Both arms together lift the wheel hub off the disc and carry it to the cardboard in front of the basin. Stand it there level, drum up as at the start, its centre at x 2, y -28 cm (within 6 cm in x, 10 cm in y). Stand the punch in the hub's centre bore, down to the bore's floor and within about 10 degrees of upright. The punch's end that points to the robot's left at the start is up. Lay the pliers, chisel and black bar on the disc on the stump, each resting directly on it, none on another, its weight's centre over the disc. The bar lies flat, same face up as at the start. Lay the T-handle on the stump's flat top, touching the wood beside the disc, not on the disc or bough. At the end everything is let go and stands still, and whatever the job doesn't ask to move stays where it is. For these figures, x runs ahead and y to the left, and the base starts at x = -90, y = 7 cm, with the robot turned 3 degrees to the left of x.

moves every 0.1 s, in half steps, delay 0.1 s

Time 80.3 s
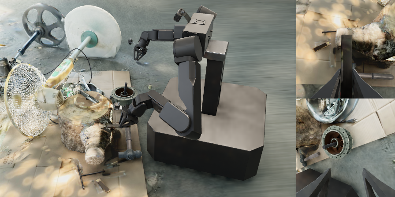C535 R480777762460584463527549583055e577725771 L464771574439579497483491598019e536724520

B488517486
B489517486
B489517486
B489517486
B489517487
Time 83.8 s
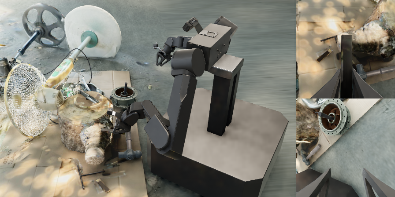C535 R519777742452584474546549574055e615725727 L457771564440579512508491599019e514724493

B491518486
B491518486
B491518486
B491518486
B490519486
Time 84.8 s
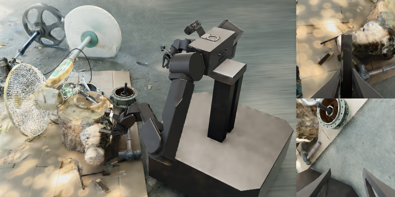C535 R529777734450584478551549570055e623725713 L455771561441579516515491598019e507724487

B493514490
B496510494
B498506497
hold
hold
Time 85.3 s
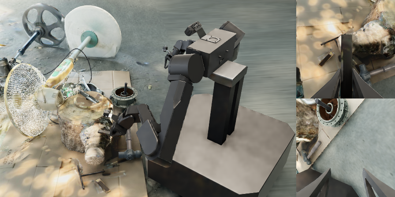C535 R532777731450584479553549569055e626725708 L454771560441579517517491598019e503724485

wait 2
L491502527497504500490
L483502556497510500490
L467494584500514503490
L465492553499506506490
L472502552500506503490
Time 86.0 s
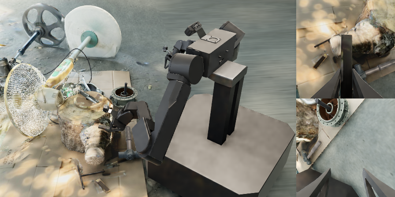C535 R532777731450584479553549569055e626725708 L453771570443580520524492597019e496727492

L474508558497508500490
L466502580500510503490
L467494556501506504490
L474502551498506501490
L474504561496510501490
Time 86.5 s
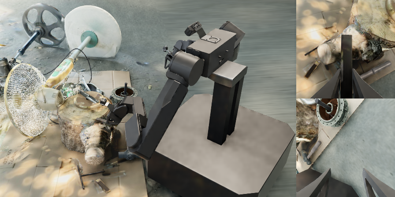C535 R532777731450584479553549569055e626725708 L448772583445580523531494595019e486730503

L464498581498512504490
L469494557501506504490e477516548
L469500552500504503490e480516546
L471504561497508500490
L460494579498510504490
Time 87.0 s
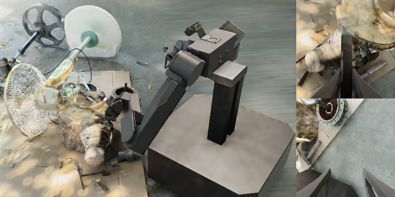C535 R532777731450584479553549569055e626725708 L445773597448581526539496592019e481733513

L466490557501506504490
L470498553498506501490
L471502561496508501490
L464496581500510503490
L471490560501506504490
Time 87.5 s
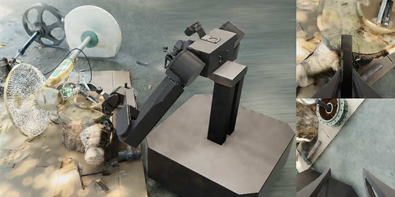C535 R532777731450584479553549569055e626725708 L440774612450581529548498588019e475735525

L471498550498504501490
L469500562497508502490
L463494579498508501490
L472490562
L472494555498506501490e491502550
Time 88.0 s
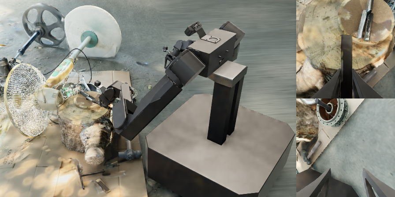C535 R532777731450584479553549569055e626725708 L435774627451581533555499584019e471735538

L471500560496510501490e490500556
L462496575498506501490
L465482560
L465486555500504503490
L471498563498510501490
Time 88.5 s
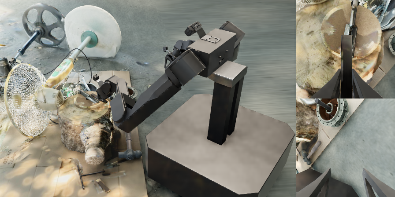C535 R532777731450584479553549569055e626725708 L431774640454582535561501579019e469735551

L466498577498510501490
L474488561
L469496555498504501490
L468508560498506501490
L463508567496506501490
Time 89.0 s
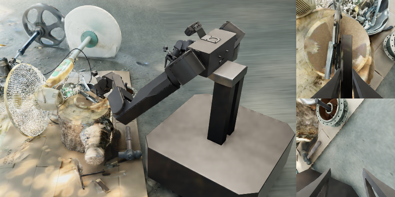C535 R532777731450584479553549569055e626725708 L427776654457582537568502573019e467733562

L476498554
L475506532
L478520520
L478528514
L486518521
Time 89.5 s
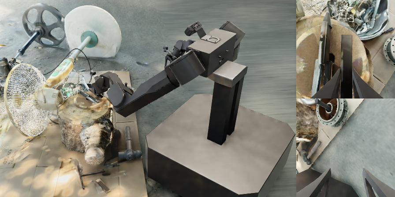C535 R532777731450584479553549569055e626725708 L423781663458583537570504571019e467731573

L489506521
L485498517
L484496515
L485502514
L489508511
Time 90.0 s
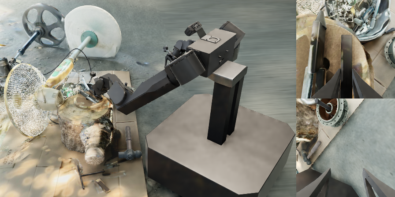C535 R532777731450584479553549569055e626725708 L422785666457582538570504571019e468731577

L491512507
L492512503
L494510499
L495508496
L495508496
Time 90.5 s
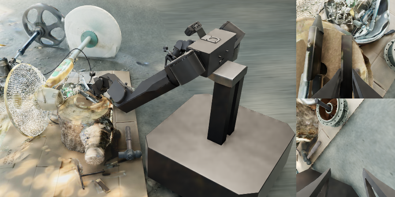C535 R532777731450584479553549569055e626725708 L421785668457582538570504571019e469730579

L495506496
L495506496
L496506495
L498506497
L498504497
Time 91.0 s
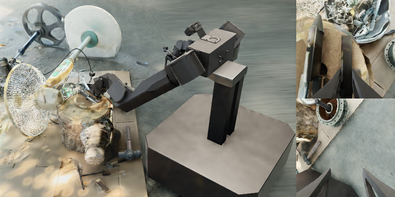C535 R532777731450584479553549569055e626725708 L421786668457582538570503572019e469730580

hold
hold
hold
L499500498500502500514
L499500498500502500513
L500500500500502500512
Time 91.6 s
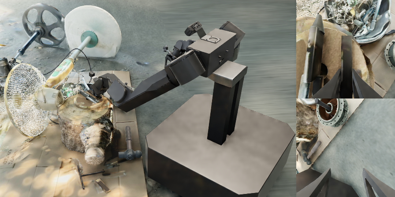C535 R532777731450584479553549569055e626725708 L421786668458582538570503571024e469729580

hold
hold
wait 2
L507456489
L515412481
L515410463505506504515
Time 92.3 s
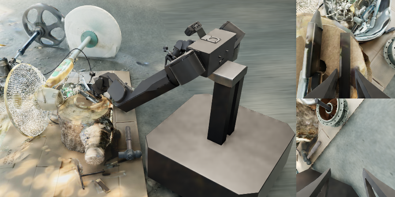C535 R532777732450584479553549569055e626725708 L422783666460584535569503572030e468729578

L517438451507508505515
L525468437504506502509
L525488460503506500500
L522488463504506502500
L517482451504504502500
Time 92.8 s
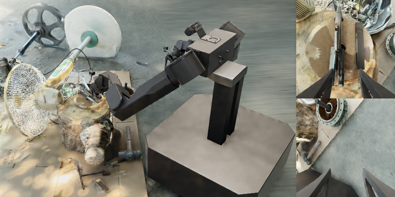C535 R532777732450584479553549569055e626725708 L424775653459584535570504571044e465729562

L527488433503506500500
L513494442e511516433
L515488448e513514439
L519484447506504501500
L529488437504506499500
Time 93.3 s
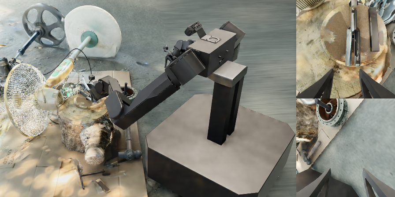C535 R532777732450584479553549569055e626725708 L426775640459584535571504571044e466731549

L514492443
L512486447
L521484448504506499500
L528488435504506499500
L514490443
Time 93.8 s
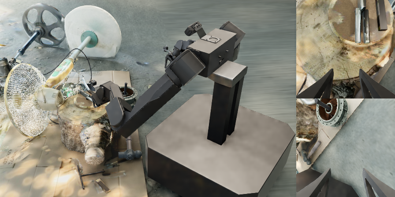C535 R532777732450584479553549569055e626725708 L430776625462585536572503569044e468730534

L515486448501504502500
L521482448503506500500
L525488435503506500500
L515490445
L516486449
